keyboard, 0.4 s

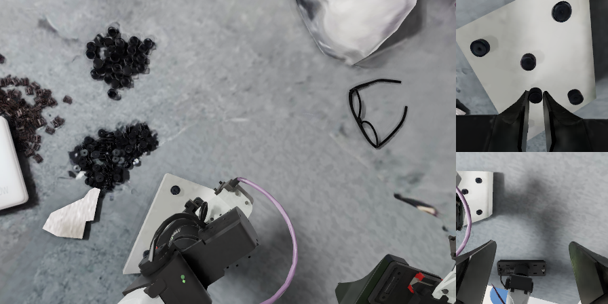R 314 432 -115, 15 88 46, 95 0 -31, 87. L 112 686 -52, 26 92 30, 75 1 -66, 16. Camera 749, 27 95 13, 96 -28 0

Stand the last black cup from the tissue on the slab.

R> a5 f11 w6 k1 e2 j1 L> f1 z18
